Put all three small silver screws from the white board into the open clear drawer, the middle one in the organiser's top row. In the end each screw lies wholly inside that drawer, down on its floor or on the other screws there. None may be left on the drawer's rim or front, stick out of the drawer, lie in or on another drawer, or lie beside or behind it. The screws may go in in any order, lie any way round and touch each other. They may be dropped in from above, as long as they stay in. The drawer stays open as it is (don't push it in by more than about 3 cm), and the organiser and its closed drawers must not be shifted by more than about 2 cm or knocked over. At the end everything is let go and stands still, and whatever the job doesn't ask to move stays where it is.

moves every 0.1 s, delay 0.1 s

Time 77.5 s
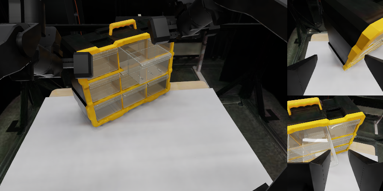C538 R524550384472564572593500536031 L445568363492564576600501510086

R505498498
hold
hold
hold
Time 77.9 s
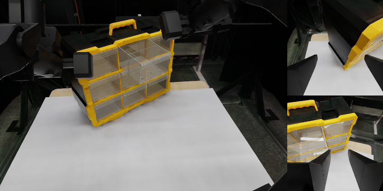C538 R528548383472564572593500537031 L445568363492564576600501510086

hold
hold
hold
hold
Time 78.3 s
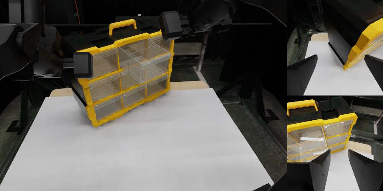C538 R528548384472564572593500537031 L445568363492564576600501510086

hold
hold
hold
hold
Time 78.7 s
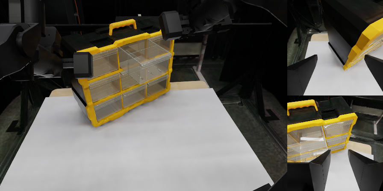C538 R528548383472564572593500537031 L445568363492564576600501510086

hold
hold
hold
